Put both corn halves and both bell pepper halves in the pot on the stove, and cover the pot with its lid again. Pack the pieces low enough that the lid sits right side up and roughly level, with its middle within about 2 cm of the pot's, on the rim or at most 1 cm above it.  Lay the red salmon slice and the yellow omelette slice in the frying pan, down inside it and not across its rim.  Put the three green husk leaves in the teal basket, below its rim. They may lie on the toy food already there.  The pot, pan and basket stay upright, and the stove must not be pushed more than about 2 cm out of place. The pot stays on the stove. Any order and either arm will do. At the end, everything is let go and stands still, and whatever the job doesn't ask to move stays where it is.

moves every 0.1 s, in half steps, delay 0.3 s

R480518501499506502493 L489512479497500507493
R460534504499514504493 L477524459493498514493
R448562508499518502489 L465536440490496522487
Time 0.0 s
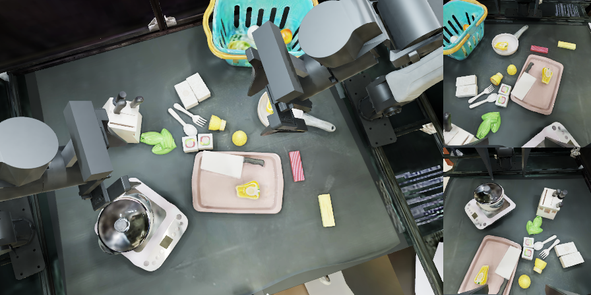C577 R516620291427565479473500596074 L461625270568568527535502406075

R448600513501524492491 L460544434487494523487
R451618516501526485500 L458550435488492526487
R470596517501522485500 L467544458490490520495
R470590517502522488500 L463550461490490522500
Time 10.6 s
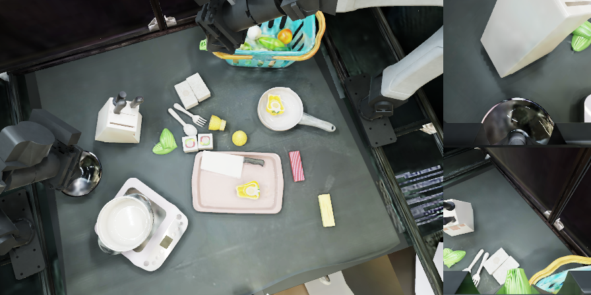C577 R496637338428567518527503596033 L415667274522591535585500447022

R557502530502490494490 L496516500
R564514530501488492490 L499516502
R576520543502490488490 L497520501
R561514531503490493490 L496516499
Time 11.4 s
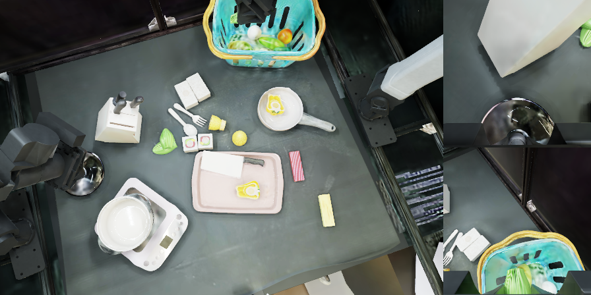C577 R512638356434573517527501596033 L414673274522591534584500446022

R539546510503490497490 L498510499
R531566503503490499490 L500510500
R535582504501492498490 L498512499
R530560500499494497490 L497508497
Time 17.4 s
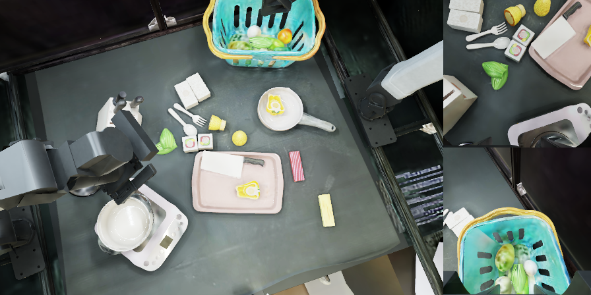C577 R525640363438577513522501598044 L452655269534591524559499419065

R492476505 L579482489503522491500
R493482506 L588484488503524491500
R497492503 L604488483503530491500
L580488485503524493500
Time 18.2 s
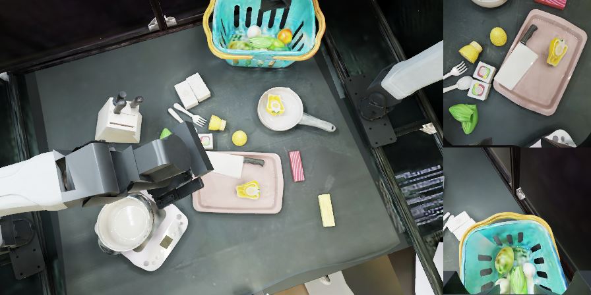C577 R525637363436576514522500598044 L475656267541590517540499408065

L577498482503524493500
L585500483503526493500
L599504481503530491500
L573502480503524493500
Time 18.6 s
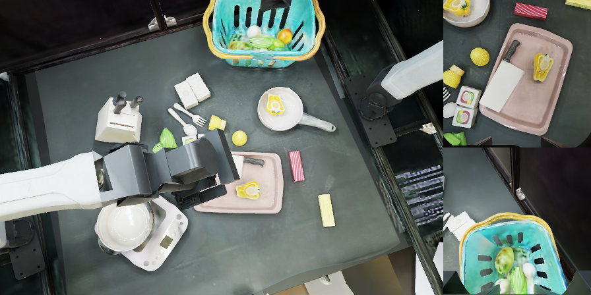C577 R524636363436576514522500598044 L487658266543589512529499404065

L565502479502522494500
L565496481503520493500
L566496484503520493500
L547498481501516496500
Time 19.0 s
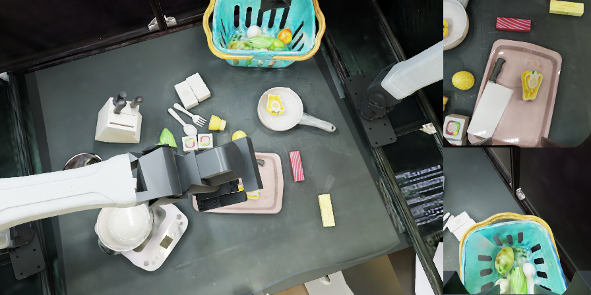C577 R524636363436576514522500598044 L498662265546589508519499402065

L539500482501514496500
L536498484501514496500
L538496484501512496500
L536496484500512496500
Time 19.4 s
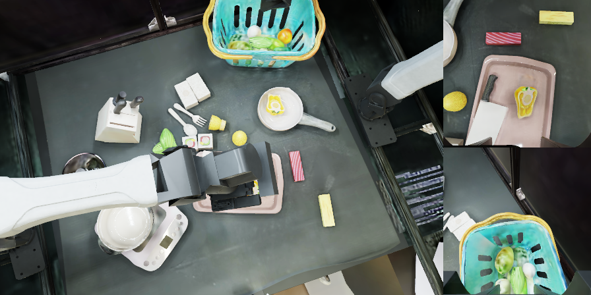C577 R524636363436576514522500598044 L505663264548588506512500401065

L532496482500510496500
L525496484501510496500
L526494482501508496500
L528494483501510496500
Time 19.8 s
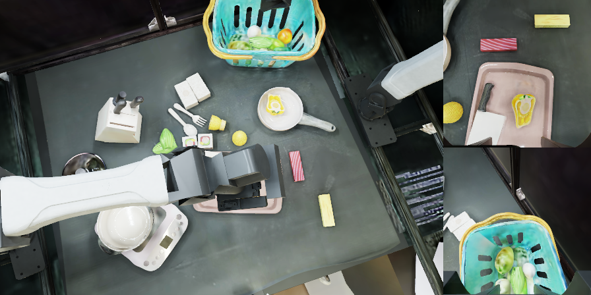C577 R524636363436576514522500598044 L509664264549587503508500400065

L528494483501508498500
L521494484501508498500
L518494485501506498500
L516492487
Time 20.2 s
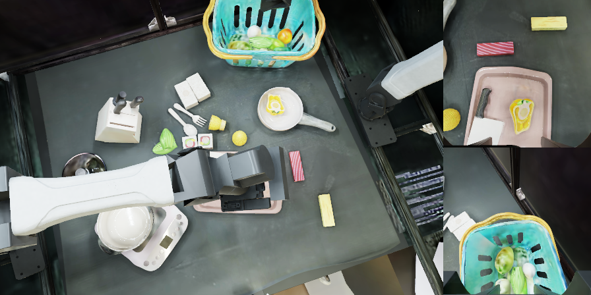C577 R524636363436576514522500598044 L511665264549587502505500400065

L516492487
L514492486
L514492486
L511494487
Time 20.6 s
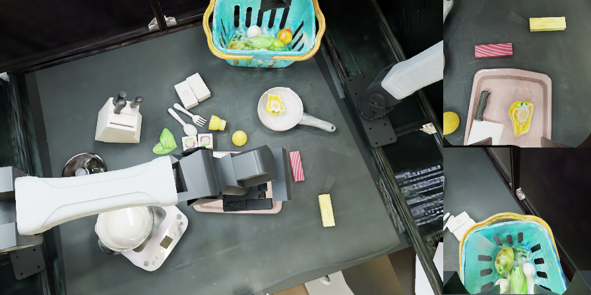C577 R524636363436576514522500598044 L512665264549587502504500400065

L505496491
hold
hold
hold
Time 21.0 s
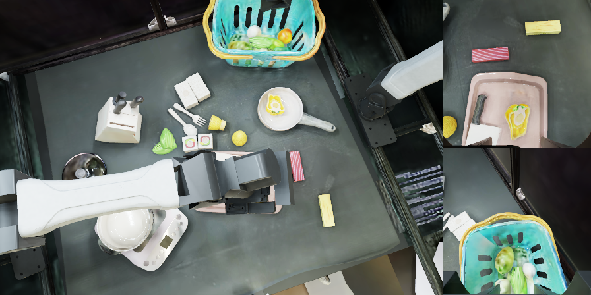C577 R524636363436576514522500598044 L514664262550587501502500400065

L510514502
L521528501
L523538502
L523540500
L522532499
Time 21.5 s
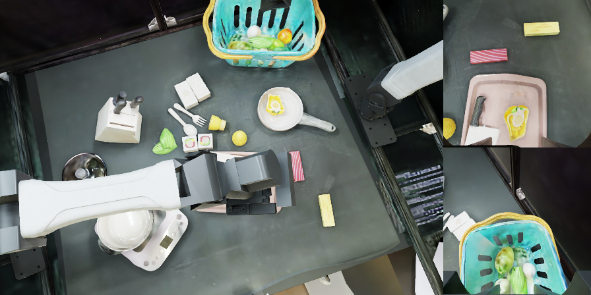C577 R524637363436576514522500598044 L515665262550587501502500400065

L522522499
L515510499
L513508500
L513510500
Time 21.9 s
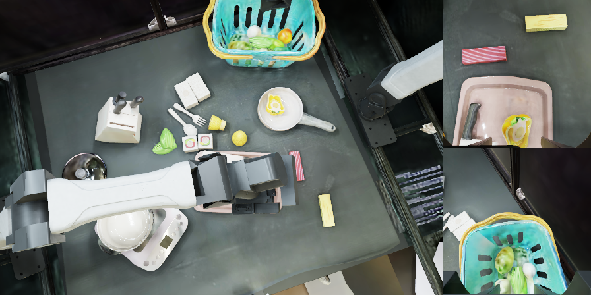C577 R524637363436576514522500598044 L517672262548588501502500400065

L510512502
L508516501
L506518500
L506514500
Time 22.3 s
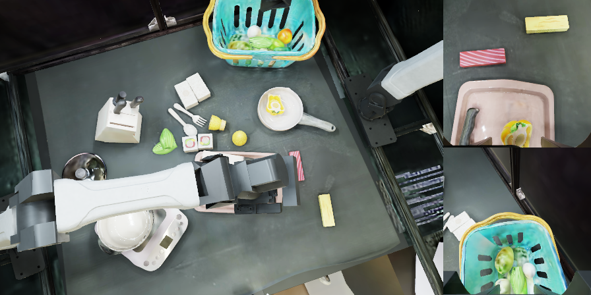C577 R524637363436576514522500598044 L518674262549587501501500400065

L503514499
L501512498
L501510498
L500510500
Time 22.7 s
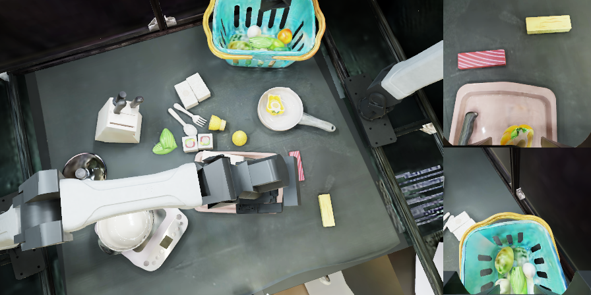C577 R524637363436576514522500598044 L520676262550587501501500400065

L500508500
L500508500
L498508499
L496508499
L494508500
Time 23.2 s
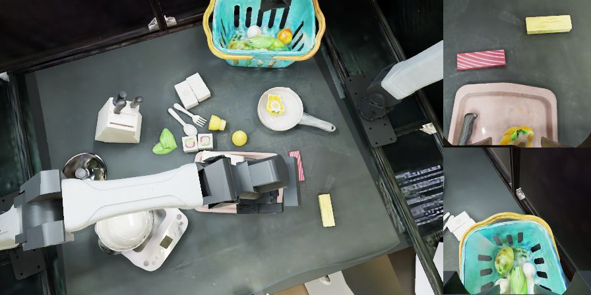C577 R524637363436576514522500598044 L520676262550587501501500400065

L494508500
L494508500
L494508500
L494508500
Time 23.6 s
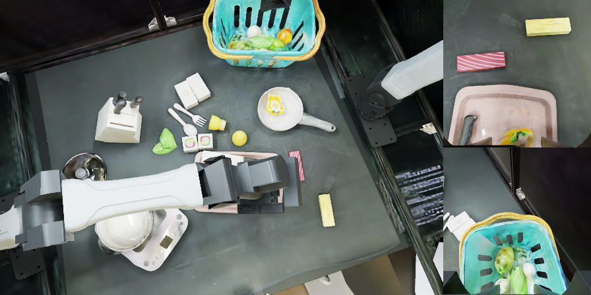C577 R524637363436576514522500598044 L521676262551586501501500400065

L496506500
hold
hold
hold
L500498500501500498493
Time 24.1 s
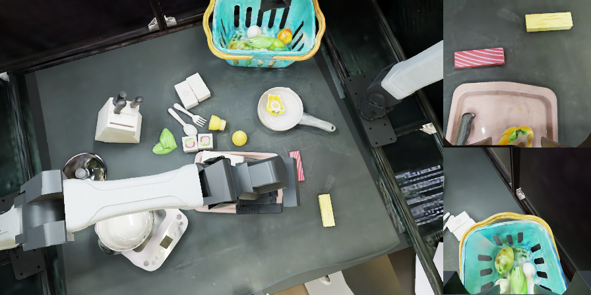C577 R524637363436576514522500598044 L520677262550587501501500400065

L500498500500500500493
L498496499500500500487
L500494500500500500487
L500494500500500500487
L500494500500500500487
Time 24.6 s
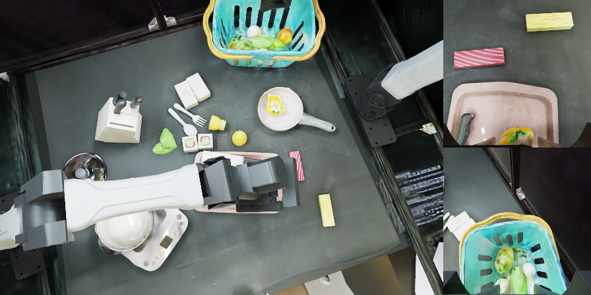C577 R524637363436576514522500598044 L520678262550587501502500400052

L502492501501500498487
L502494501500500500487
L499496502500500500487
L501496503500500500493
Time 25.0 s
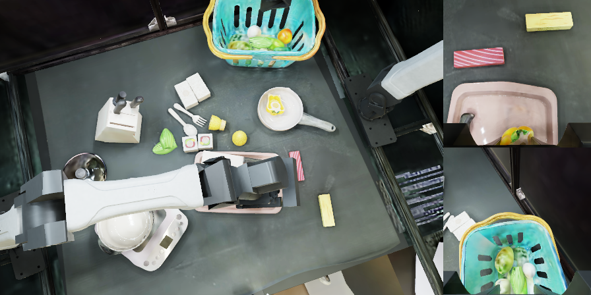C577 R524637363436576514522500598044 L520678262550587500502500400031

L501496503500500500487
L501496503501500498488
L501496503501500498493
L501498503501500498489
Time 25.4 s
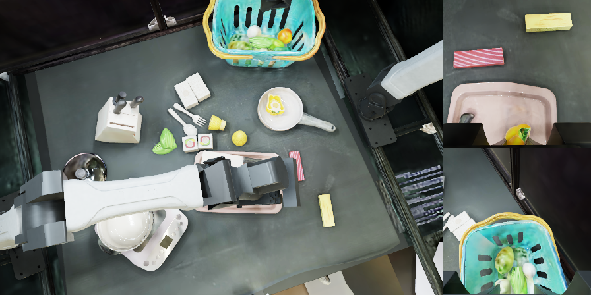C577 R524637363436576514522500598044 L520678262550587501502500400022

L501496503501500498493
L501498503500500500493
L501498503500500500493
hold
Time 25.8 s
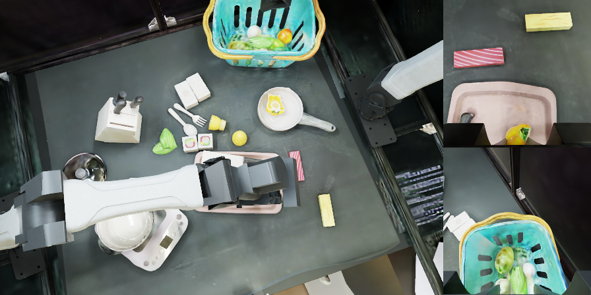C577 R524637363436576514522500598044 L520678262550587501502500400021

hold
hold
hold
hold
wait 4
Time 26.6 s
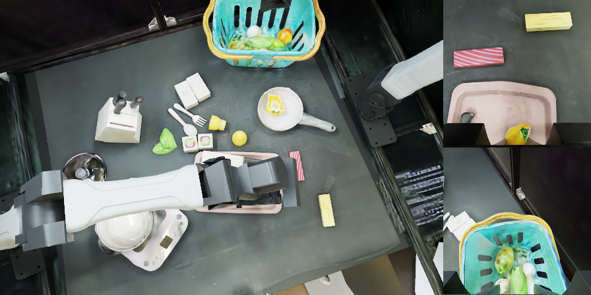C577 R524637363436576514522500598044 L520677262549587501502500400021

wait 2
L503490499
L503480499
L504460500
L506448500
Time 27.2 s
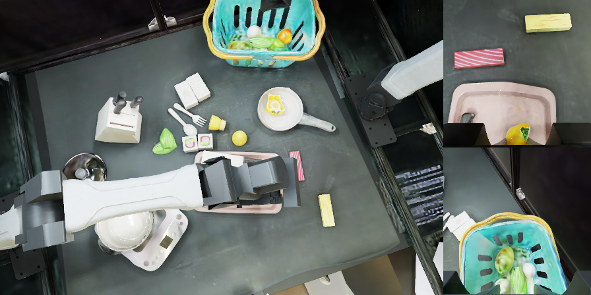C577 R524637363436576514522500598044 L520677262550587501502500400021

L494424500502500494490
L482408497503500493490
L458408493500486496490
L450392490502470490490
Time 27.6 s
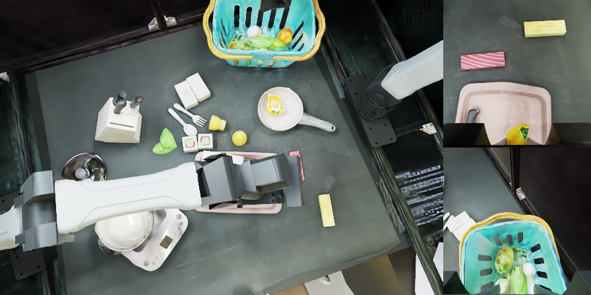C577 R524637363436576514522500598044 L520671262549587500502500400021

L439392486502458490490
L432408483501450492490
L427430479498446495490
L420446479497444497490
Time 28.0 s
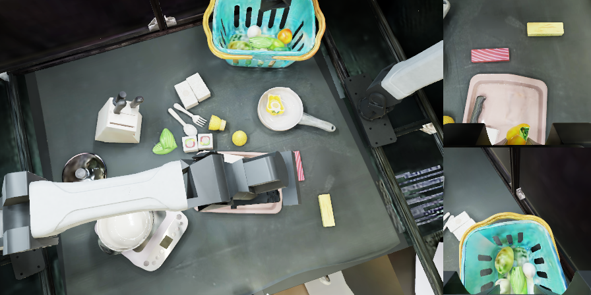C577 R524637363436576514522500598044 L514662261548588504509500400020

L417450482497442497490
L415450481499442497490
L415450481500442496490
L415454481500442494490
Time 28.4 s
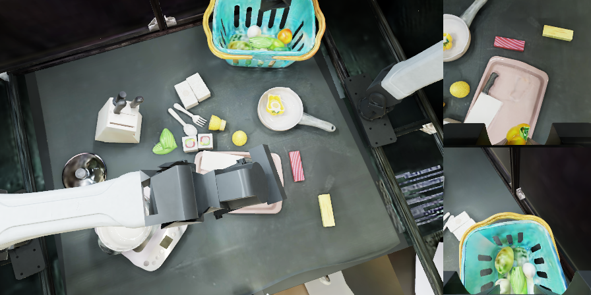C577 R524637363436576514522500598044 L504653259546587516532500405020

L413464482498442493490
L412472484498442493490
L410480484498442493490
L411484482500442494490
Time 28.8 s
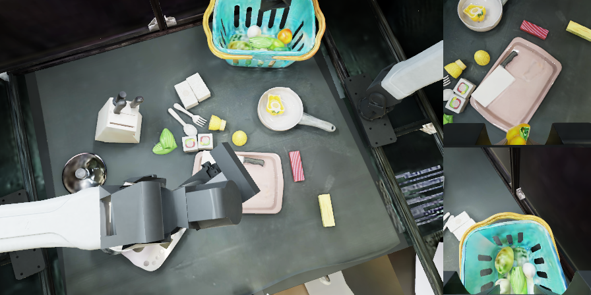C577 R524637363436576514522500598044 L493648256540588526553501415020

L411490482500442494490
L413494482501442492490
L413498482501442492490
L413502482502442490490
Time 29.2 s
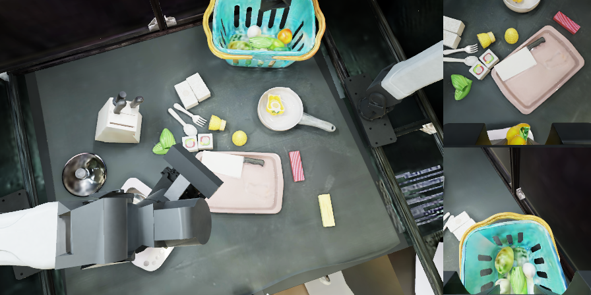C577 R524637363436576514522500598044 L478646253529589536576502435020

L415506483500442489490
L416508484500442489490
L420510485502442490490
L429512484502448490490
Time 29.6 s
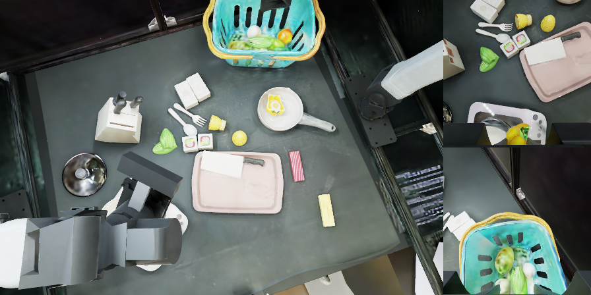C577 R524637363436576514522500598044 L464647250517588543590504457020

L448510489502460488490
L456508492502466490490
L458508493501470492490
L456508492500474494490
